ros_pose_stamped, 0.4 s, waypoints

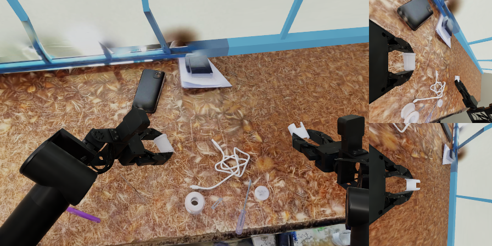R 570 -248 17, 66 34 -67, 45 -89 0, 43. L 441 150 18, 45 -53 -72, -76 -65 0, 60. Camera 165 22 740, 45 11 -89, 23 -97 0
right_pose: {position: {x: 0.5696, y: -0.2482, z: 0.0171}, orientation: {x: -0.888, y: -0.213, z: -0.397, w: 0.095}}
right_gripper: {position: 0.0430}
left_pose: {position: {x: 0.4413, y: 0.1495, z: 0.0178}, orientation: {x: 0.841, y: -0.391, z: 0.340, w: 0.155}}
left_gripper: {position: 0.0598}

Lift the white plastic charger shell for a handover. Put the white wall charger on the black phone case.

right_pose: {position: {x: 0.5673, y: -0.2385, z: 0.0571}, orientation: {x: -0.889, y: -0.206, z: -0.398, w: 0.095}}
right_gripper: {position: 0.0000}
left_pose: {position: {x: 0.4608, y: 0.1542, z: 0.0578}, orientation: {x: 0.842, y: -0.390, z: 0.339, w: 0.157}}
left_gripper: {position: 0.0194}
